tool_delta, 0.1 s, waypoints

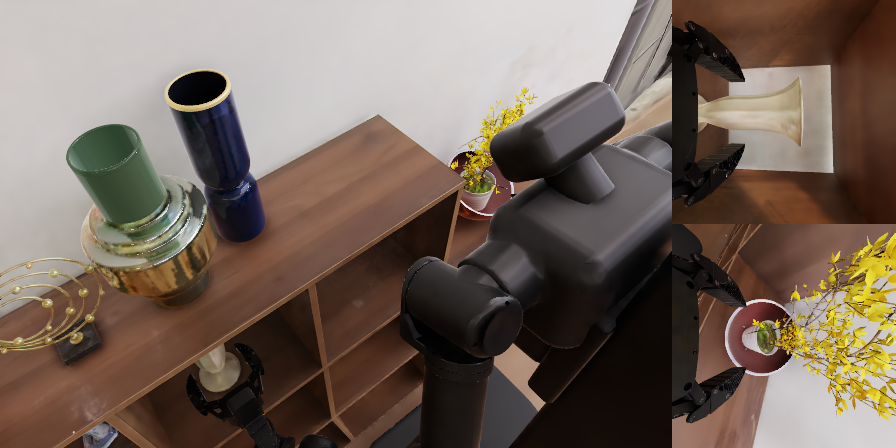R 445 994 921, -69 53 48, 57 0 82, 105. L -330 996 442, -61 0 79, 79 0 61, 105. Camera 1142, -4 78 63, 100 5 0

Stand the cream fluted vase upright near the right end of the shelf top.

R499501501499499501500 L500499532500500500500
